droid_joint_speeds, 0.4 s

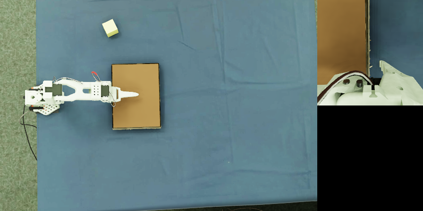R joints 0 11 12 69 3, 208 -1 21, -3 0 -100, -100 0 3, 111. Camera 334 -131 1209, 3 8 -100, 100 -3 3

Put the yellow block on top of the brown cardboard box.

[0.00, -0.61, 0.14, 0.20, 0.00, 0.08]
